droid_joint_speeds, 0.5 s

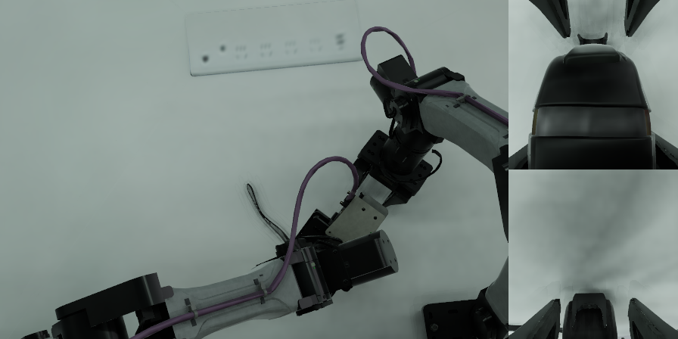R joints 19 110 60 -57 -24 59, 216 -183 24, -37 30 -88, -68 -74 3, 46. L joints -78 120 78 -24 -17 -31, 149 -120 40, 36 -33 -87, -68 -73 0, 57. Camera 48 24 1053, 21 -2 -98, -10 -100 0

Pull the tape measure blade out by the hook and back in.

[0.00, 0.00, 0.00, 0.00, 0.00, 0.00, 0.50, 0.00, 0.00, 0.00, -0.01, -0.01, 0.01, 0.95]
